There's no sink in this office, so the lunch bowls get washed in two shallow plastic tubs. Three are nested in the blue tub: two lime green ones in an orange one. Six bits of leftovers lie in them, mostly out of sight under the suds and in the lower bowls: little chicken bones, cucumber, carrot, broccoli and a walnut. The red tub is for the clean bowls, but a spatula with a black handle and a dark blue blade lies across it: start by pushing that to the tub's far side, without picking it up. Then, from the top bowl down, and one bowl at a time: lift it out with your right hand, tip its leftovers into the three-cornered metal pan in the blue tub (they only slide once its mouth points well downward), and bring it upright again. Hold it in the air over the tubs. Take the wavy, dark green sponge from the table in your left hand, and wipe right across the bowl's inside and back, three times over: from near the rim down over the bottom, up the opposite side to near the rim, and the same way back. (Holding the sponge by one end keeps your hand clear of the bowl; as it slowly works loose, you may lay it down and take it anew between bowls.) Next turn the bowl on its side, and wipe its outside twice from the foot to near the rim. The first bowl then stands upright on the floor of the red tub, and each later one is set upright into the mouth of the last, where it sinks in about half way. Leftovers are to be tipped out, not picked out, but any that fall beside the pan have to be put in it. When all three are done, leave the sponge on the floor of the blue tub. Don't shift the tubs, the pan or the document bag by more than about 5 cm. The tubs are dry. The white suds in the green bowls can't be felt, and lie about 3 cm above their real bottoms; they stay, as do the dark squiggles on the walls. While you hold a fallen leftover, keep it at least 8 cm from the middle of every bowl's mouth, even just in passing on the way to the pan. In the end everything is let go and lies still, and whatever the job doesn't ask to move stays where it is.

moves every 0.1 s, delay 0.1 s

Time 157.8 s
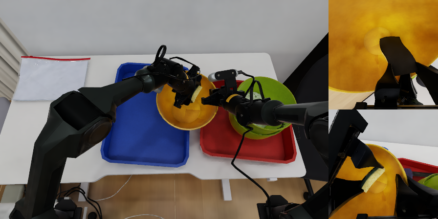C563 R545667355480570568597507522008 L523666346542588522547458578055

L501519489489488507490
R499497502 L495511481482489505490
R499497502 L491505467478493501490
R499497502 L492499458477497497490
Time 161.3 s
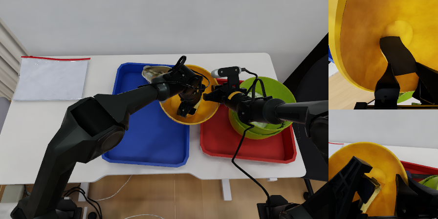C563 R547665358481567571598508519007 L524668339529593520546468583055

R496509490496497497494 L514422542522507474490
R501506494497499498494 L509425531518501477490
R505503499 L504439521514498483490
R505500502 L500466518511499491490
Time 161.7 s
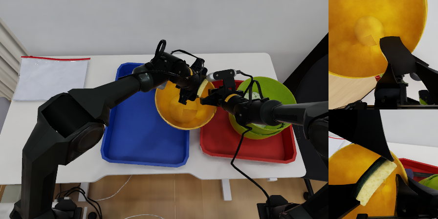C563 R544667355479570568597507523007 L528650345551581529540448576055

R505500502 L497486518510500497490
R504500502 L496514521509502505490
R503500501 L496533523508504511490
L495546523506501515490
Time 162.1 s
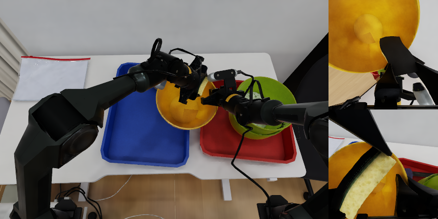C563 R545667355480571568597506522007 L527650345551581529539448576055

L494551520504497518490
L493543514500494515490
L493534509497492512490
L491519501492491508490
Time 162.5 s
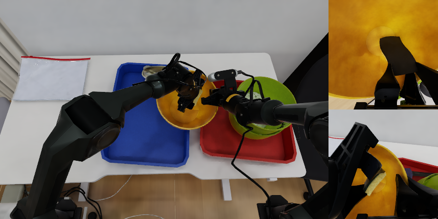C563 R545668355480571568597506522007 L524669344531592525544463582055

R500499502 L488510495487491506490
R499497503 L485504481483494502490
R499497503 L485501470482498499490
R499497503 L485483470487500494490
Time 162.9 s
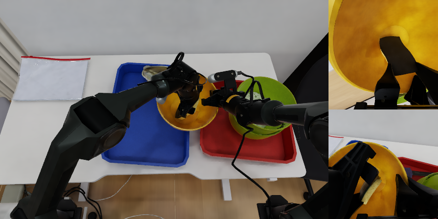C563 R546668354480571567597506523007 L523669337527596511538479590055

R499497503 L486466473493502492490
R500496504 L486453480499501491490
R500496505 L487450484502500491490
R500496505 L490460491504500494490
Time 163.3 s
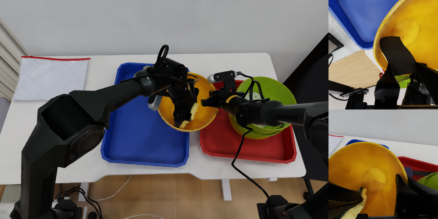C563 R545668354480572567597506523007 L519657325535594502536485592055

R501496504 L493470496505500496490
R501497504 L500473505503500498490
R501499502 L506472511
R501499501 L508453509502501500490
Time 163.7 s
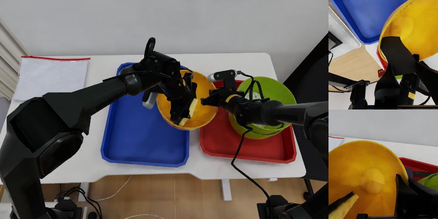C563 R545667355480570568597506523007 L518646324540592505534481592055

R501500500500501501494 L508438506503503500490
R498500501498504506494 L503437504506510497490
R494498503498507510494 L499442507510517493490
R491498505497509514494 L492456510513524489490
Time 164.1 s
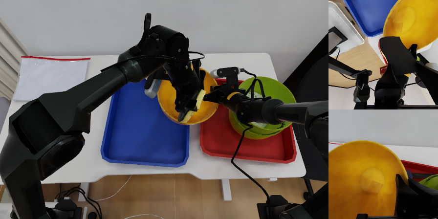C563 R546665358480568571598511517007 L520629321540592499539484591055

R489500506497509515494 L488464512515528486490
R488502507496509516494 L484475513515530485490
R488505507496509516494 L481485513516530485490
R489506507496508516494 L479493513516529485490
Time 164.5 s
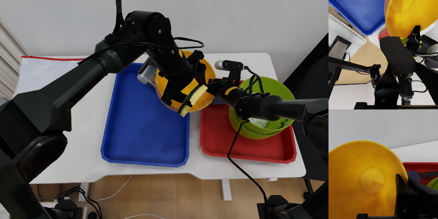C563 R543663362477563574595531503007 L516619319551585491562471573055

R489506508496508516494 L478496513517527486490
R488507508496507516494 L477499515519526486490
R487508508496507516494 L475501517520525486490
R487509507496507517494 L473505520522524487490
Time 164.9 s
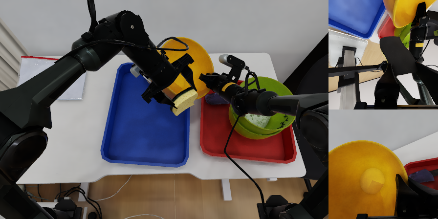C563 R540662368474559577585552489007 L508621318560577480576452544055

R487510507496507517494 L472507521523524487490
R486511506496507518494 L471510523525522488490
R485511506496507518494 L470512524526522488490
R485511505496506518494 L470513527527520488490
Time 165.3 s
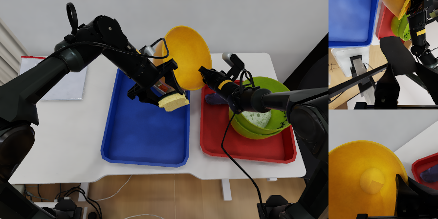C563 R537664371471554579571568480007 L500624320564573476576438518055

R483511503496505518494 L469514530528518488490
R482511501496504518494 L469514533529517488490
R481512500496503518494 L468515536531515489490
R480512498497502518494 L469517539532514489490
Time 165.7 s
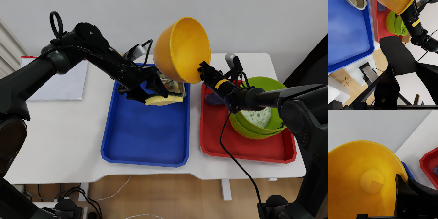C563 R534665375468549581550582471007 L492629325569568476567427486055

R479512497497501518494 L468520541533512490490
R479512496497500517494 L468522543533510490490
R479512495496500517494 L468522544534509491490
R479512493496499517494 L468523545535508492490
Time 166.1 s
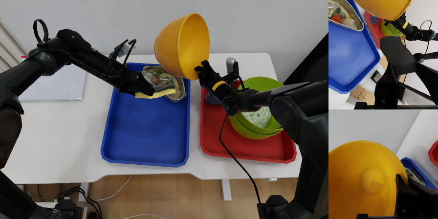C563 R530667377463542583528590467007 L484633332576563483551426456055

R480513491496498517494 L468523545535507492490
R481513489497497517494 L468523546535505493490
R483514487497497517494 L468523546536504493490
R485515485496496515494 L470522546536503494490
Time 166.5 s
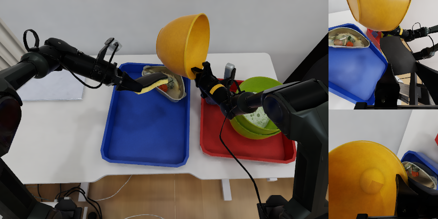C563 R525668377456534583505593465007 L477638342583555494536439430055

R488517482496496514494 L471522546536502494490
R490518480496495511494 L475520542533500496490
R491518479496494508494 L478517539530499497490
R492515481496494504494 L481514532523498500490
